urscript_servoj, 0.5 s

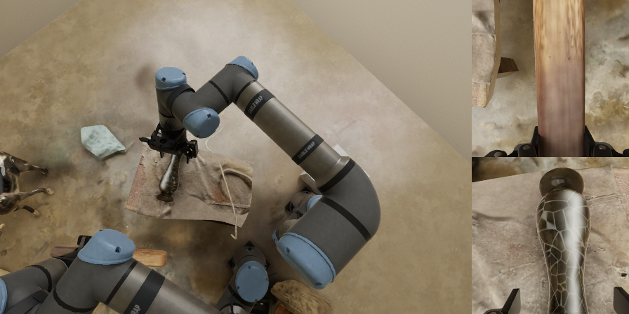R joints 91 -79 84 -78 -62 231, 495 89 302, -26 47 -84, 82 57 6, 88. L joints 104 -95 87 -82 -90 152, 401 420 388, 0 0 -100, -68 74 0, 41. Camera 266 14 1059, 12 -11 -99, -68 -74 0
servoj([1.5884, -1.3822, 1.4667, -1.3638, -1.0760, 4.0236]) # right
rq_move(0) # right
servoj([1.8222, -1.6644, 1.5138, -1.4228, -1.5687, 2.6456]) # left
rq_move(135) # left

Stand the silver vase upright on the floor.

servoj([1.4792, -1.2466, 1.3586, -1.0329, -0.8954, 3.7366]) # right
rq_move(1) # right
rq_move(251) # left
